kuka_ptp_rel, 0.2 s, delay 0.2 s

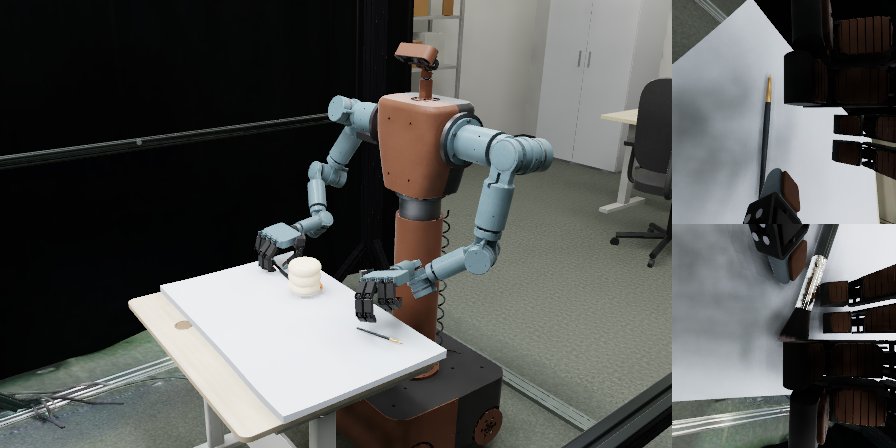R joints 108 -63 8 69 -88 -59 -52, 402 -259 7, 6 -1 -100, -98 21 -6, 31, tips -73 -75 106, -74 -112 111, -54 -129 112, -14 -82 62, 5 -92 53. L joints -97 -94 -31 49 -82 93 -112, 407 265 61, 20 22 -96, 61 74 29, 51, tips -74 74 108, -80 134 114, -57 146 113, -12 82 60, 8 92 53. Camera 1334 1478 884, -53 -78 -34, -83 56 0

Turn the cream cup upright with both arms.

R: PTP_REL {A1 -0.13, A2 0.48, A3 0.48, A4 1.73, A5 0.53, A6 0.36, A7 -1.58}
R: GRIP(38.0)
R: SET_thumb({thumb_x -0.2, thumb_y 0.9, thumb_z 0.9})
R: SET_index({index_x -1.6, index_y -3.6, index_z 1.6})
R: SET_middle({middle_x -1.0, middle_y -2.2, middle_z 0.7})
L: PTP_REL {A1 0.20, A2 0.93, A3 0.50, A4 3.07, A5 -0.61, A6 -0.60, A7 2.10}
L: GRIP(54.5)
